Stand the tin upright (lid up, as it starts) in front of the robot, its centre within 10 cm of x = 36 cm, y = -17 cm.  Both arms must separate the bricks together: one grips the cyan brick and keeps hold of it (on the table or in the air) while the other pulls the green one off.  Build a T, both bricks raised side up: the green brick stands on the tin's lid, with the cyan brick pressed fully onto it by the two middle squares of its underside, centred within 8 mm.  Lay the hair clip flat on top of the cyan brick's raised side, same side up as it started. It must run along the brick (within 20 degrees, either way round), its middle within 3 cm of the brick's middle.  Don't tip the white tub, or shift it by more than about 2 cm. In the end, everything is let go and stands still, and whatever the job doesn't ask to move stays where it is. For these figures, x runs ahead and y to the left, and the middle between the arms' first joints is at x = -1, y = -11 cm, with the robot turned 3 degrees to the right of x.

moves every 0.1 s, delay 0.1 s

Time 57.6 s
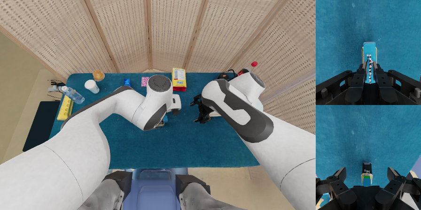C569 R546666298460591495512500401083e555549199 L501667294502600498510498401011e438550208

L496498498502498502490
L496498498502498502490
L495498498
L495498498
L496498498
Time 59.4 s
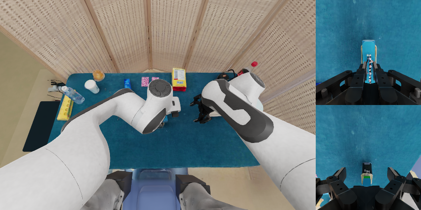C569 R546666298460591495512500401083e555549199 L499670293500600500512500401011e437550208

L503509504
L503507504
L502505504
L502505503
L502505503500502500517
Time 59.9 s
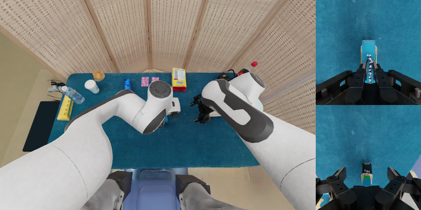C569 R546666298460591495512500401083e555549199 L499671293500600500512500401011e438551209

L502505503500502500517
L502504503499502500517
L502503502499502500510
L502502502
L502500503
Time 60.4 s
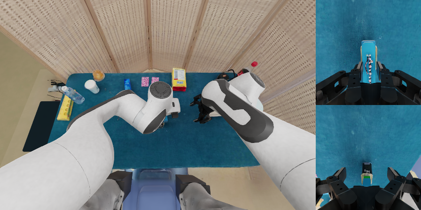C569 R546666298460591495512500401083e555549199 L500673293500600500510500401028e439551210

L502498503
L502498502
L501498501
hold
hold
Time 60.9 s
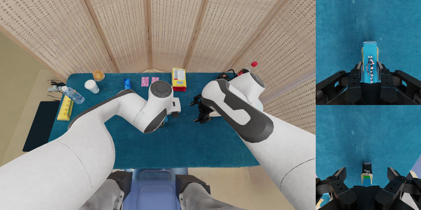C569 R546666298460591495512500401083e555549199 L500672294500600500510500400028e439551210

hold
L499489499499499500515
L499478499499499500515
L499461499499499500536
L498447497500499500527
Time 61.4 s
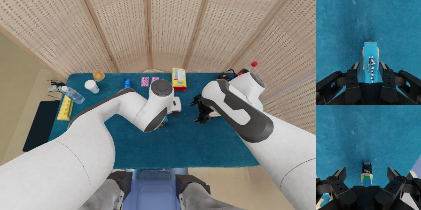C569 R546666298460591495512500401083e555549199 L501668295500600500510500400050e438551208

L497440496500499500539
L496438494500499499531
L495456493500500499523
L495474492499500499514
L495489492499499500506
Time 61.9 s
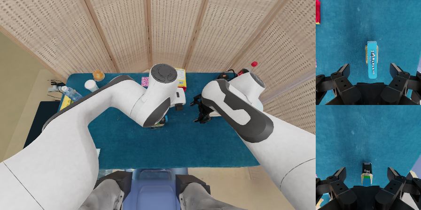C569 R546666298460591495512500401083e555549199 L501651296500600502509502400085e435549203

L496497493
L496499493
L497499494
L497498494
L498498495
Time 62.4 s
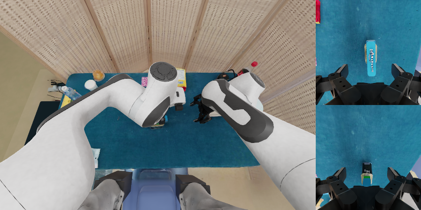C569 R546666298460591495512500401083e555549199 L500651295500600500510500400085e434549202

L498498496
L499498497
L499499497
L499500498
hold
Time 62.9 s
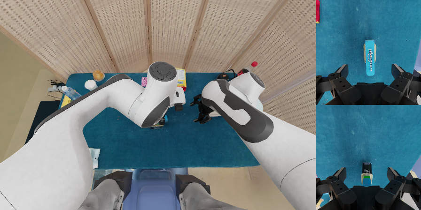C569 R546666298460591495512500401083e555549199 L500650294500600500510500400085e434549202

hold
hold
hold
hold
hold
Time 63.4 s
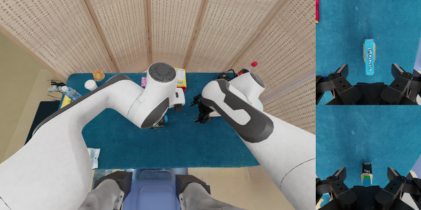C569 R546666298460591495512500401083e555549199 L500650293500600500510500401085e434549201

hold
hold
hold
hold
hold
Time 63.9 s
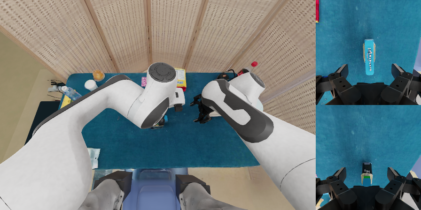C569 R546666298460591495512500401083e555549199 L500650293500600500510500401085e434549201

hold
hold
hold
hold
hold
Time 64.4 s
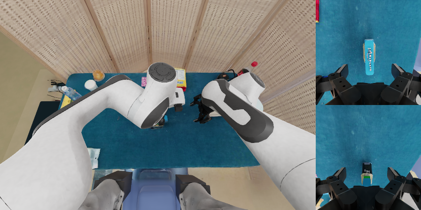C569 R546666298460591495512500401083e555549199 L500650293500600500510500401085e434549201

done
